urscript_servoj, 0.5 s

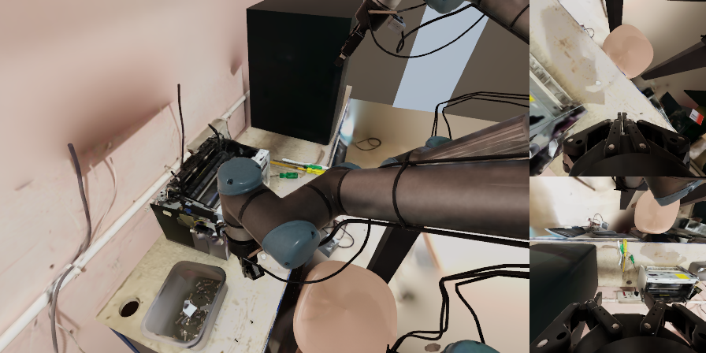R joints 45 -128 111 -94 -71 -42, 365 -356 426, 46 0 -89, -1 100 0, 87. L joints 60 -90 126 -126 -90 -79, 428 211 106, 0 0 -100, -75 66 0, 4. Camera 267 509 711, 27 -69 -67, -93 -36 0
servoj([0.7937, -2.2275, 1.9418, -1.6357, -1.2379, -0.7290]) # right
rq_move(1) # right
servoj([1.0468, -1.5714, 2.2033, -2.2072, -1.5705, -1.3731]) # left
rq_move(242) # left

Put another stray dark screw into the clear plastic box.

servoj([1.3388, -1.3863, 2.0374, -2.2176, -1.5750, -0.3302]) # left
rq_move(255) # left
